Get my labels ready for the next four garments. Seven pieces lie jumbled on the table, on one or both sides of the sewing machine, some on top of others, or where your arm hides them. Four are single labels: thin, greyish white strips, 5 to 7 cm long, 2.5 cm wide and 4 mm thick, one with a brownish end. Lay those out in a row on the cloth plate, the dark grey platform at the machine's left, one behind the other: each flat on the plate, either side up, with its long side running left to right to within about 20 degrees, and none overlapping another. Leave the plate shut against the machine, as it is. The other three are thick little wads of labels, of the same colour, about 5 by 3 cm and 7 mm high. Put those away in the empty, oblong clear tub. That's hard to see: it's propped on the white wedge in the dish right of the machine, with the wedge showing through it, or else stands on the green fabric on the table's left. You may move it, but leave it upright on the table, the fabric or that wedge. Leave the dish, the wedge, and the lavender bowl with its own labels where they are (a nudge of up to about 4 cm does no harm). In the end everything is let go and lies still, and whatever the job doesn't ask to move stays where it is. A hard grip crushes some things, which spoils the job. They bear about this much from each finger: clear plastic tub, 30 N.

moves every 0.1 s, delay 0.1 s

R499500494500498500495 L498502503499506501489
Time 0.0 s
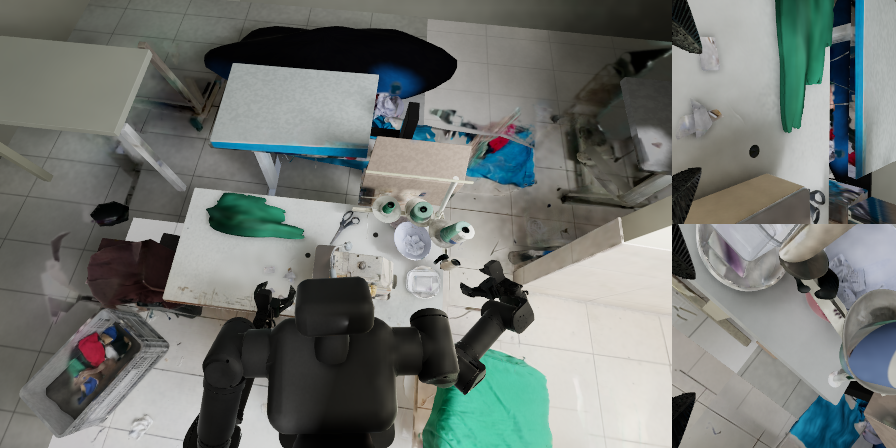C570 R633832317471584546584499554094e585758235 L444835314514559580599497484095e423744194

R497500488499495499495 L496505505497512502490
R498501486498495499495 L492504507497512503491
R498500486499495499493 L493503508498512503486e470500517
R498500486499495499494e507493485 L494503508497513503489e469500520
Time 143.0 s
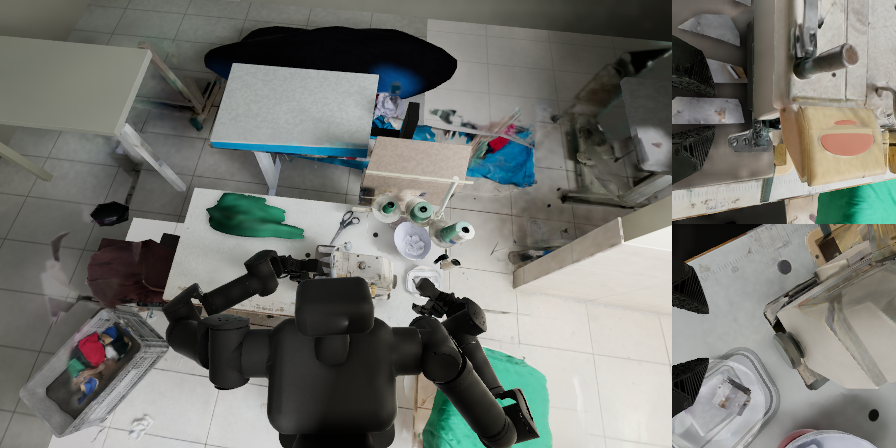C570 R580828292473594522562500578042e601729203 L487833313555583495490500400029e392745265

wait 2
L495487501
L491473501
L496477503
L500490503
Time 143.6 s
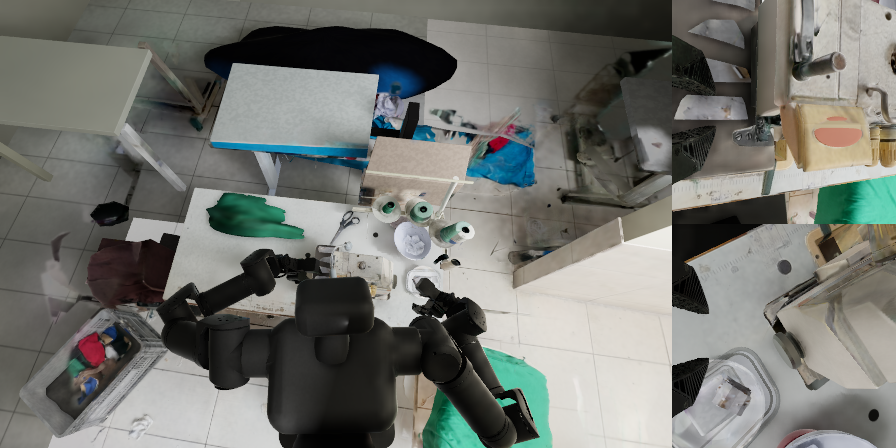C570 R580828292473594522562500578042e601729203 L485827313554584495491500400029e389743265

L501497500
L501498500
L502498500
L502498500
L501498500
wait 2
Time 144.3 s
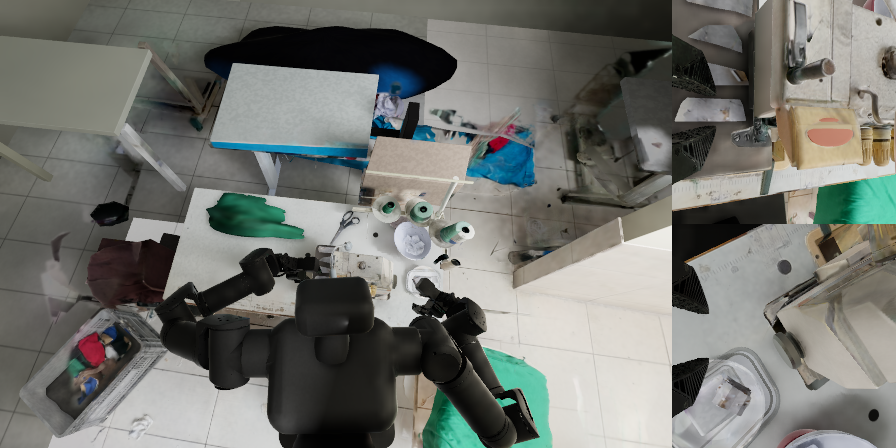C570 R580828292473594522562500578042e601729203 L485826313554584495491500400030e388742265

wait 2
L484482502500500500508
L469465504500500500508
L460459509502500501506
L461458507
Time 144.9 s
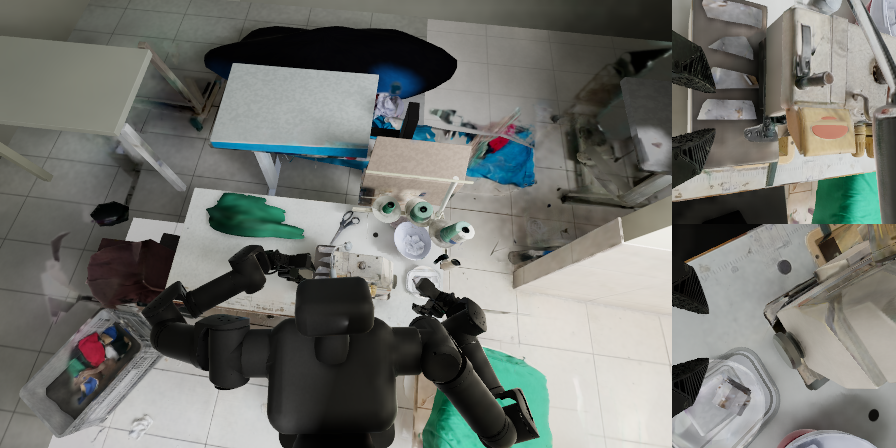C570 R580828292473594522562500578042e601729203 L475814314555584494490500400036e382734263

L476476504
L492494503
L501501498
L501501498
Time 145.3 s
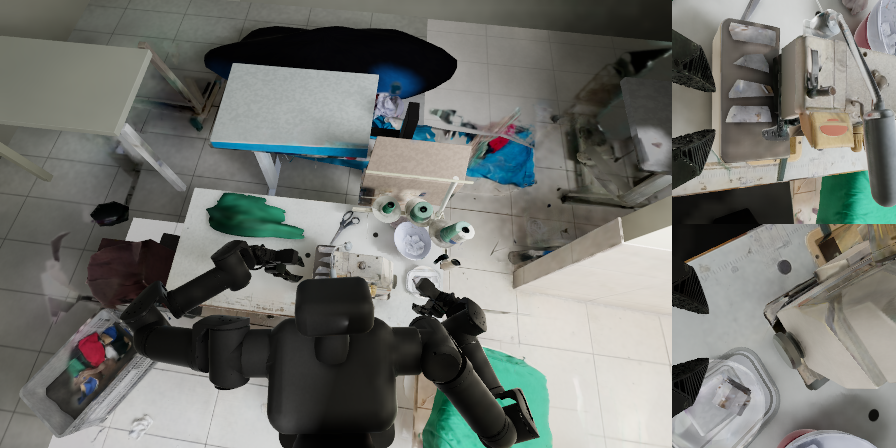C570 R580828292473594522562500578042e601729203 L469808316554584495490501400036e377727261

L501501498
hold
hold
hold
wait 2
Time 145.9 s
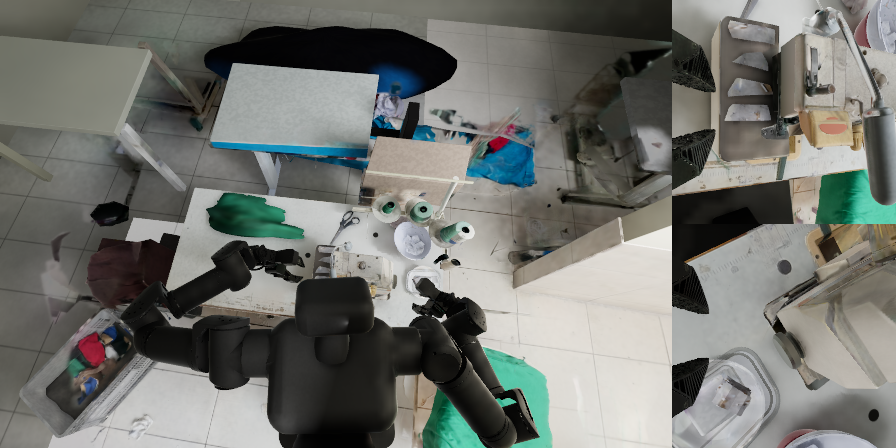C570 R580828292473594522562500578042e601729203 L469808315554584495490501400036e377727261

hold
hold
hold
hold
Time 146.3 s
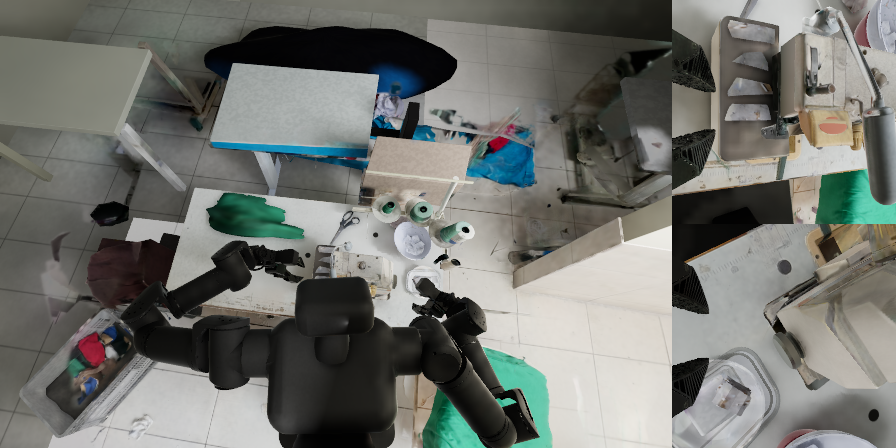C570 R580828292473594522562500578042e601729203 L469808315554584495490501400036e377727261

hold
hold
hold
hold
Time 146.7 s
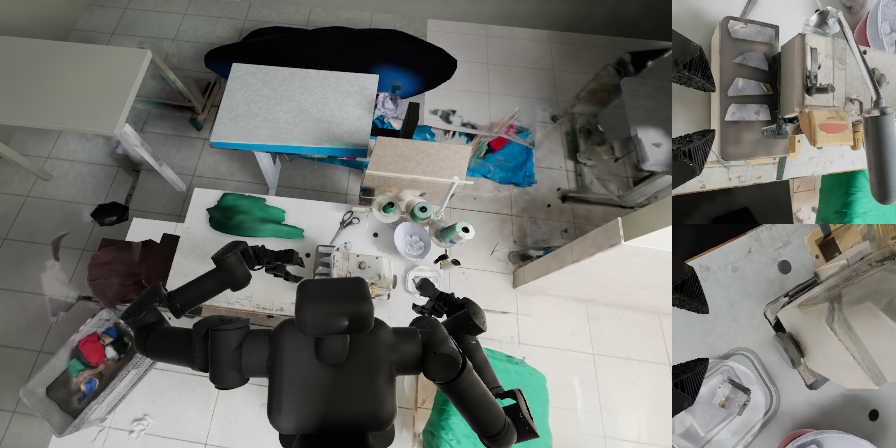C570 R580828292473594522562500578042e601729203 L469808315554584495490501400036e377727261

done
